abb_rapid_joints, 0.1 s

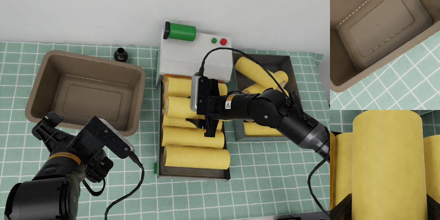R joints 37 106 -83 17 41 -62, 356 16 147, 28 45 -85, 96 -10 27, 53. L joints 2 60 -54 -6 57 50, 266 289 234, 53 -1 -85, -61 -70 -37, 99. Camera 156 206 733, 31 -19 -93, -7 -98 17
T_ROB_R: MoveAbsJ [37.2,106.4,-82.8,17.0,41.1,-62.3], vmax, fine, tool0;
T_ROB_R: g_MoveTo 53.3;
T_ROB_L: MoveAbsJ [2.4,60.2,-54.4,-5.6,56.7,50.2], vmax, fine, tool0;
T_ROB_L: g_MoveTo 99.3;

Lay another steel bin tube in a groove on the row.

T_ROB_R: MoveAbsJ [37.2,105.8,-81.0,17.2,37.9,-63.0], vmax, fine, tool0;
T_ROB_R: g_MoveTo 44.6;
T_ROB_L: g_MoveTo 99.8;
